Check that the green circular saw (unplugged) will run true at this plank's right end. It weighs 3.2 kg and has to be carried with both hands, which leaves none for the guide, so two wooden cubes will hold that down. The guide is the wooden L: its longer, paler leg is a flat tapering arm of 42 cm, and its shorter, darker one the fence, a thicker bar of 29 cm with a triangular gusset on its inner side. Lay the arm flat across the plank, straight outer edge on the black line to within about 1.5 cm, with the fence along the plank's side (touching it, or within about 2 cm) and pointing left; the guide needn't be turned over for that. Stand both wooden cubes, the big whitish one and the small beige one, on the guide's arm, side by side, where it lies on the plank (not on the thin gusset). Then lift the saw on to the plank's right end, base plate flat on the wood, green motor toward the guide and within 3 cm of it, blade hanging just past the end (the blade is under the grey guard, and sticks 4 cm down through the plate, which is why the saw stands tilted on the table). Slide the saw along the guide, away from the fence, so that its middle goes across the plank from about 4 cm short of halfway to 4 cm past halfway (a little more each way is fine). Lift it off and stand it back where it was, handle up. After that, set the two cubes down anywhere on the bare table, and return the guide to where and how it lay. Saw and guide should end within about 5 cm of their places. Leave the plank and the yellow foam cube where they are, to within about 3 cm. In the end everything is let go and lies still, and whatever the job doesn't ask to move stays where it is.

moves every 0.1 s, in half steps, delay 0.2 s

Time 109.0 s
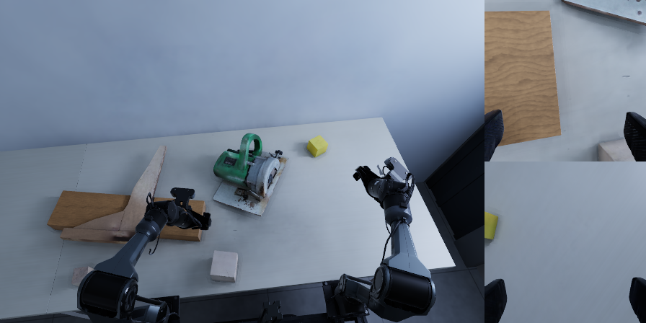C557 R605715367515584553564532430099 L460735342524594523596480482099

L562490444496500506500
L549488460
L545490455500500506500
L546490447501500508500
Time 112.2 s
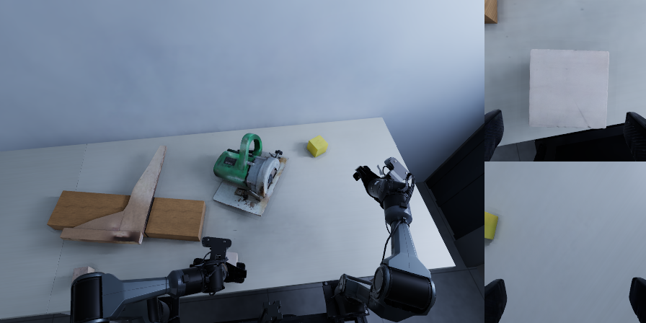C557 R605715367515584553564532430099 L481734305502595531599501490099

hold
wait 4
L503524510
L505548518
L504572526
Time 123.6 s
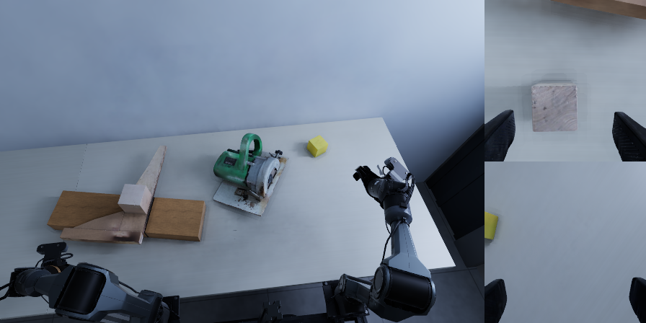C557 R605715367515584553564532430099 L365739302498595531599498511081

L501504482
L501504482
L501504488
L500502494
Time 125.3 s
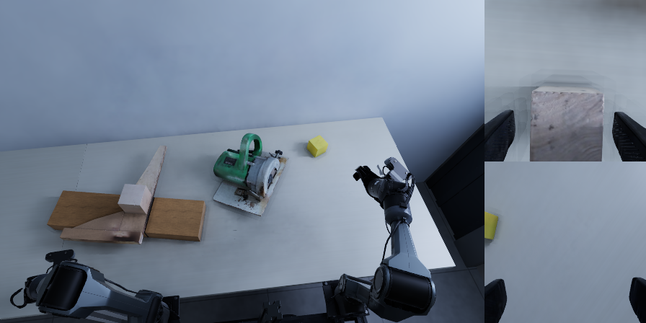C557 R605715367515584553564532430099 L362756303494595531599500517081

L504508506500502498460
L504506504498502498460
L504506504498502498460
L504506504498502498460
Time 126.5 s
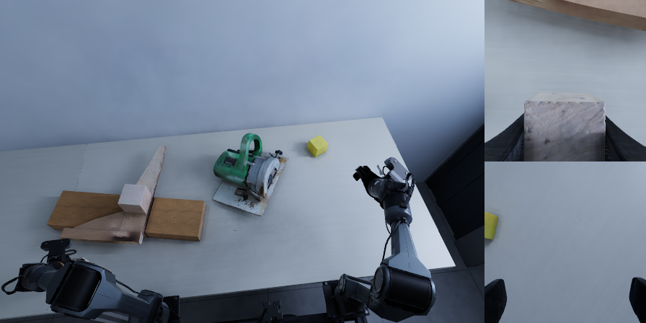C557 R605715367515584553564532430099 L364741310494595532599502512048

L541452567502508504490
L543454565502508504490
L549460564502510502490
L554464562502510502490
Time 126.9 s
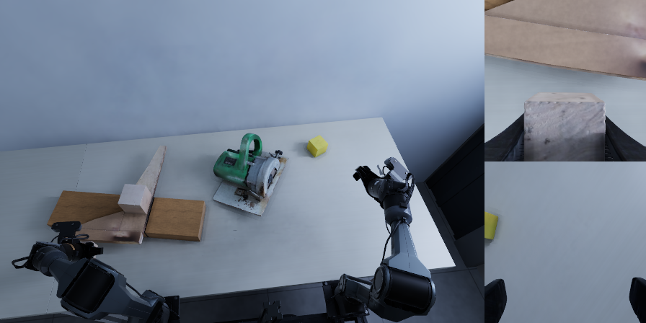C557 R605715367515584553564532430099 L371735322495594533600503506048

L558468560502508500490
L560472557500508500490
L564478555498508498490
L564480553498508498490
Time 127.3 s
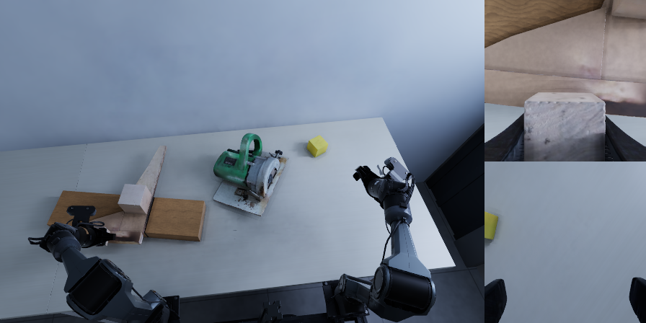C557 R605715367515584553564532430099 L381732332497594533600503500048

L542484533
L536490529500504498490
L534494527
L536496529500504500490
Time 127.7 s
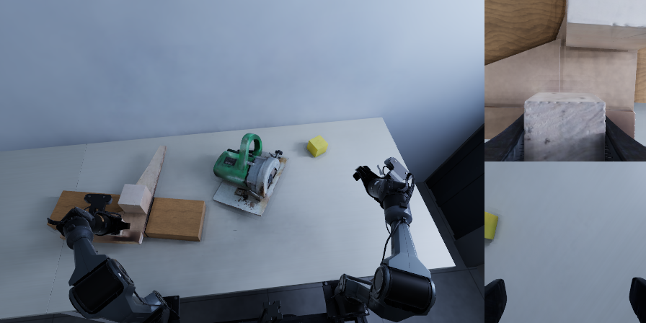C557 R605715367515584553564532430099 L391731339501595532600500496048

L530498526500502500490
L520498522500502500490
L511502519
L503504518
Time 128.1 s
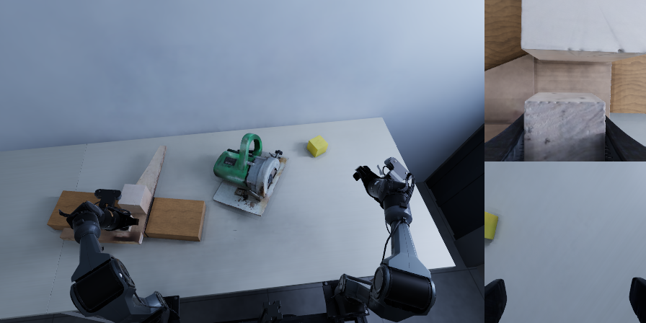C557 R605715367515584553564532430099 L397732343504595530600498493048

L497506518
L497506516
L497508516
L497508514
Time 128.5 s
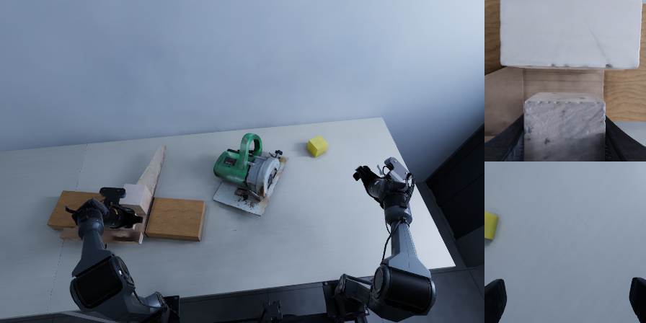C557 R605715367515584553564532430099 L399734345504595530600498492048

L497506510
L496502506
L496498502
L494496502
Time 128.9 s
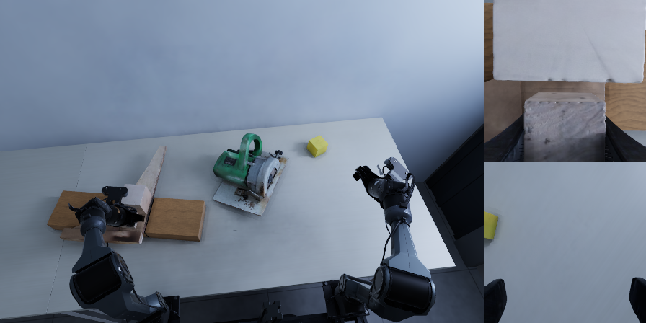C557 R605715367515584553564532430099 L399735346504595530600498492048

L494496502
L496496502
L496496502
L496496502
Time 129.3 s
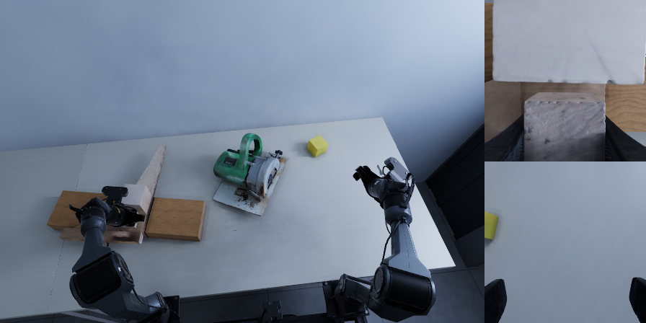C557 R605715367515584553564532430099 L399735346504595530600498493048

L498496500
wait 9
L500508504
L500514506
L498518506
L500520504
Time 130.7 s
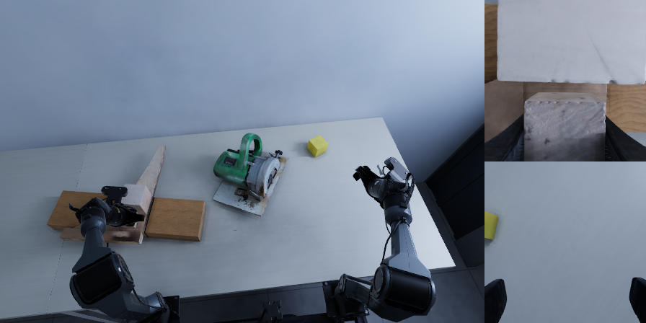C557 R605715367515584553564532430099 L398735347503595531600500493048

L504524502
L506528498
L506530498
L508524499498502498524
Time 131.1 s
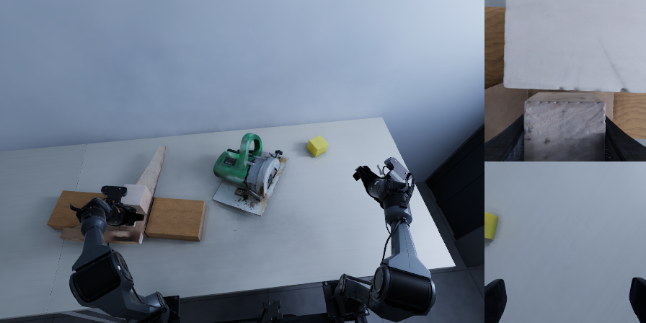C557 R605715367515584553564532430099 L397737348501595532600501494048

L508518499498502498524
L508512501498502498520
L508512499
L510512499
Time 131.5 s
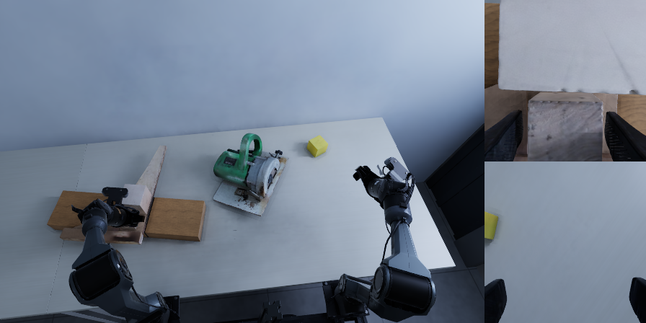C557 R605715367515584553564532430099 L397738348501595532600501494071

L510512499
L508512499
L506508498
L502504498
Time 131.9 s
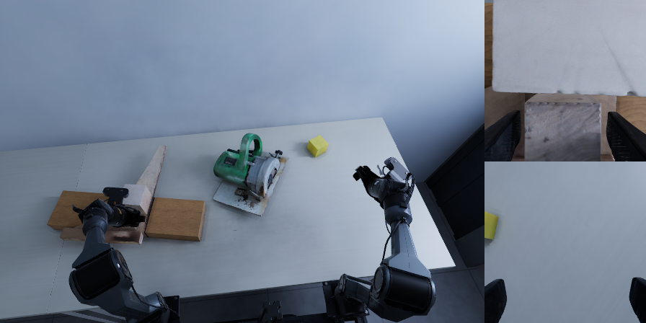C557 R605715367515584553564532430099 L398739348502595531600500493071

hold
hold
hold
R484492523503500508460 L499472490
R466486548507502517460 L499444482
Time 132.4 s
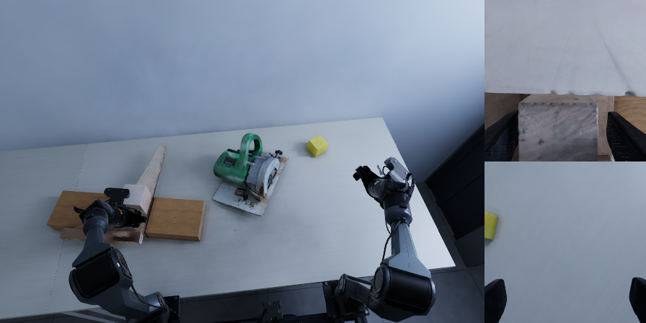C557 R605715367515584553564532430099 L398740347502595531600500493071

R471486542505502514471 L499448482
R463488545505502516491 L497432486
R454488551505502520500 L495424488
R445486560506502525500 L493406487
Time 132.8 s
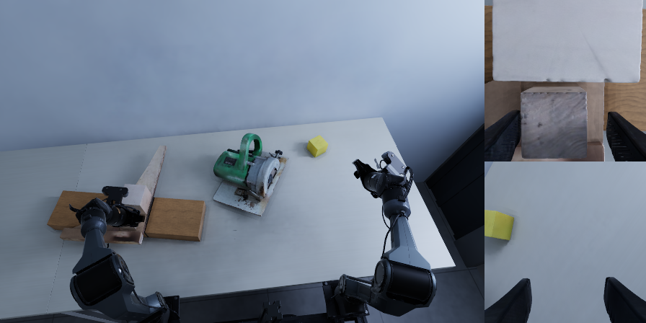C557 R601712374510583555561539431058 L399733346503595531600499491071

R454488547505502520500 L495424488
R452488547505502520500 L507440509502500500500
R446488550502500522500 L520452534506502500500
R436486557504500526500 L526450550508504501500
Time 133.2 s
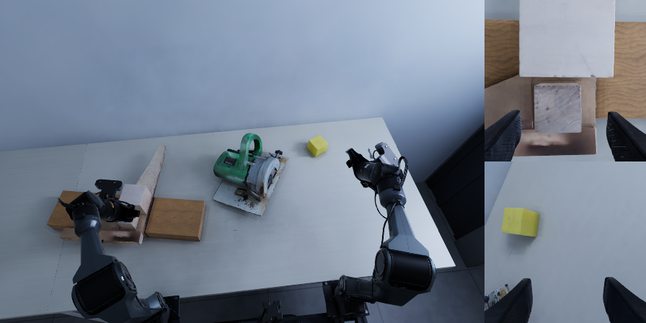C557 R593710383501581558556548432058 L399722346504595532600499491071

R449490542503500520500 L523462542506504500500
R447492540501500520500 L531478546506506498500
R441492544500500522500 L540490555508506497500
R430488549500500526500 L549492568510506495500
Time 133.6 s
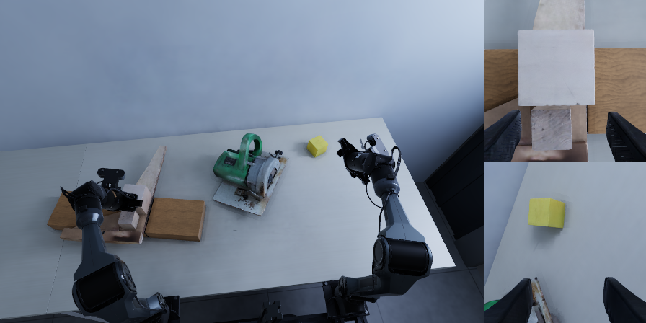C557 R585708391492579560550556433058 L403716354504593536599501488071

R443492536500500522500 L538490559512504497500
R441492534498500522500 L540488559514504497479
R435492535498500522500 L546488562514504497479
R427490543498500526500 L555488570514504495489
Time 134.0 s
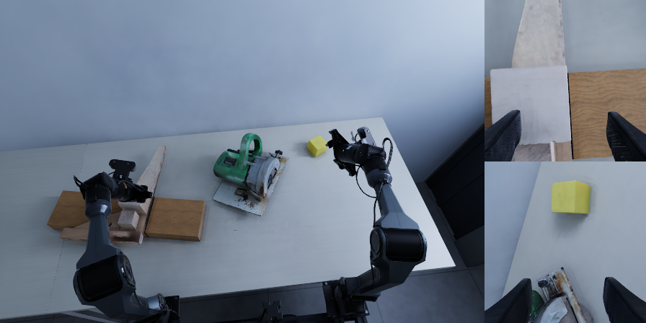C557 R575707398482577561543562434058 L410716363508591540599499483062

R439494532499500520500 L544488557512502497500
R438494529496498522500 L548486554512502495500
R432494529496498522500 L554486554514504495500
R419492534496498526500 L564486561515504493500
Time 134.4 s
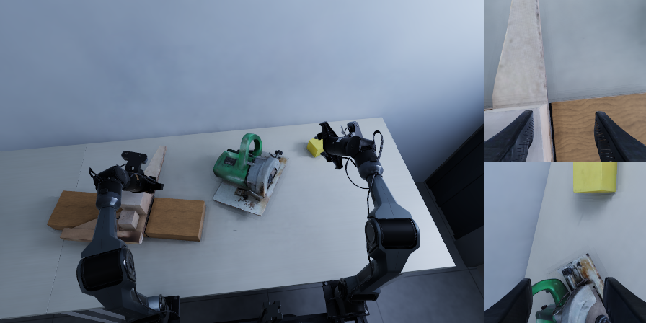C557 R565706405473575561535566434057 L419716372511589544598498480051

R436494523497498520500 L550486550512502495500
R434496521496498522500 L555486548513502493500
R428494521494498522500 L561486549513504493500
R418494524494498526500 L572486554515504491500
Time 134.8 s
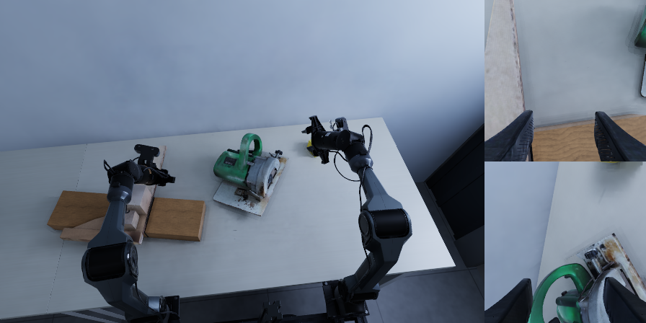C557 R553705410464572560528569434057 L428716379515586548597497476051

R431494517495498520500 L557488542513502493500
R431496515494496522500 L559486539513502493500
R425494514492496521500 L565486539511504493500
R415494516492496525500 L577484544513504491500
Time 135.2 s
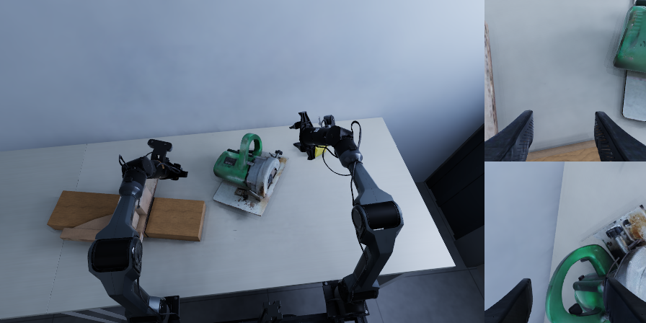C557 R542704414456568558521571432057 L439717386520583552596495473051

R429496509493496520500 L562486535511502491500
R429498505493496520500 L564486533511502491500
R423498504490496521500 L568486531511502491500
R413498506490496523500 L582484534513504489500
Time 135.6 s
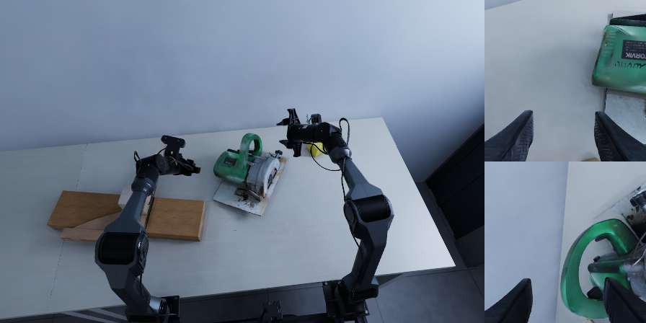C557 R530704417447565555514571431057 L450717391524580555595492469051

R430500503491496519500 L566484527511504491500
R448514500493496516500 L566484525509502489500
R464526499495498512500 L570486523509502489500
R470534500495498510500 L582486524511504487500
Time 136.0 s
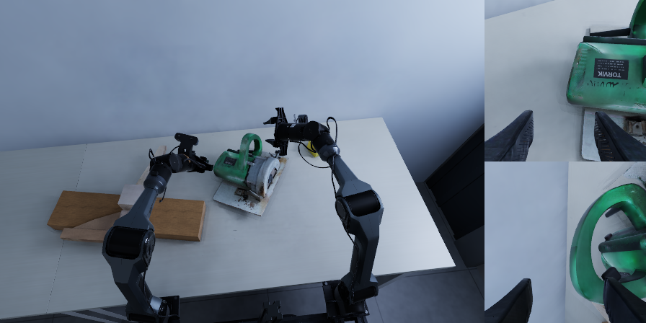C557 R517705417439561551508568427057 L462717394530577557593489466051

R478532500498500506500 L569486519509502491500
R486520499 L569484515509502491500
R494510500 L569484513509502489500
L569484513509504491500
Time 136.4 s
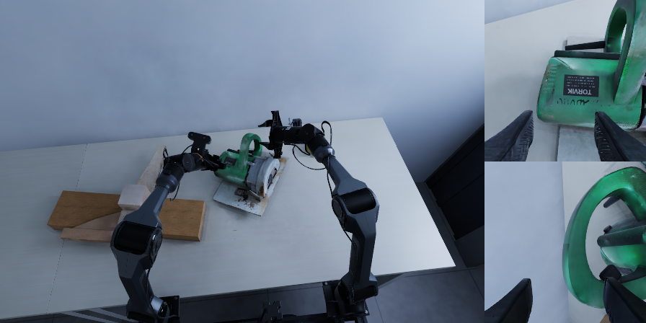C557 R514709418437559550505567426057 L474717397535574558592485463051

L561484513509502491500
L545484511507500492500
L535484509507500492500
L531484508507500492500
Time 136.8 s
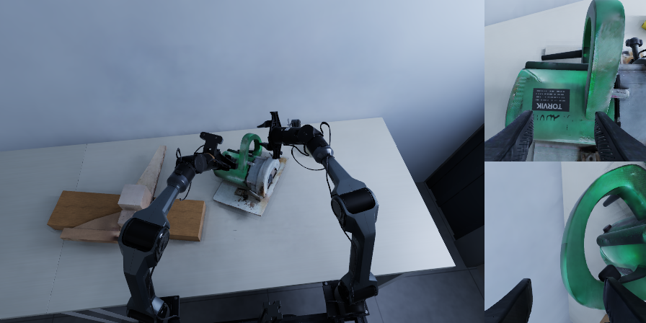C557 R514709418437559550505567426057 L484718397539571559590483460051

L529484508507500492500
L525482508504500494500
L521482508504500494500
L520482505504500494500
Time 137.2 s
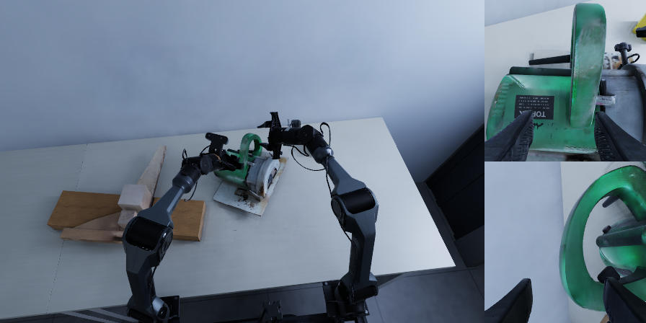C557 R514710418437559550505567426057 L489718398541569559589481459051

L520484505504500496500
L522484506506500496500
L516484507506500496500
L508484507
